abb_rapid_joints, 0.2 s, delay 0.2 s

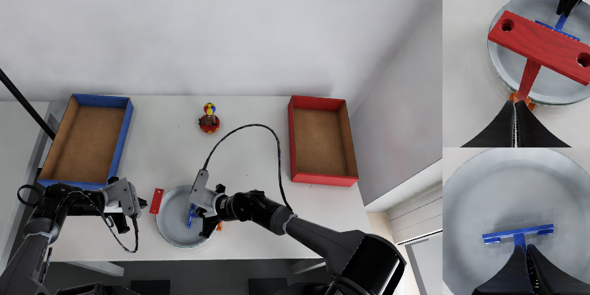R joints 47 98 -54 38 27 -53, 214 34 75, 10 52 -85, 95 -29 -7, 6. L joints 10 72 -35 -53 62 110, 226 194 110, 23 -59 -77, -93 -36 -1, 5. Camera -3 1 850, 48 -3 -87, 1 -100 3
T_ROB_R: MoveAbsJ [47.0,97.5,-54.1,37.7,27.4,-53.4], vmax, fine, tool0;
T_ROB_R: g_MoveTo 6.1;
T_ROB_L: MoveAbsJ [10.4,72.0,-34.8,-52.8,62.0,110.0], vmax, fine, tool0;
T_ROB_L: g_MoveTo 5.2;

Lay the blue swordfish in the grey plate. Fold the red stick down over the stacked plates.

T_ROB_R: MoveAbsJ [36.6,84.3,-47.8,34.6,33.5,-57.3], vmax, fine, tool0;
T_ROB_R: g_MoveTo 28.4;
T_ROB_L: MoveAbsJ [10.0,74.1,-34.3,-55.2,65.6,110.6], vmax, fine, tool0;
